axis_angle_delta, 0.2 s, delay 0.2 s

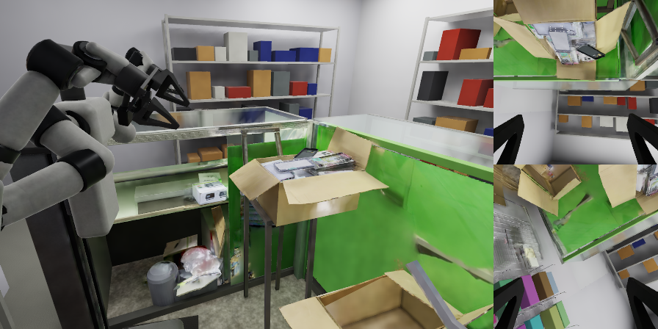R 325 -248 400, 79 3 -62, 28 88 40, 89. L 321 249 406, 79 -6 -61, 3 100 -5, 89. Base. Camera 343 -855 492, 21 92 -34, 98 -22 0

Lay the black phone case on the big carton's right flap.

base: 1.9 0.5 -1.5
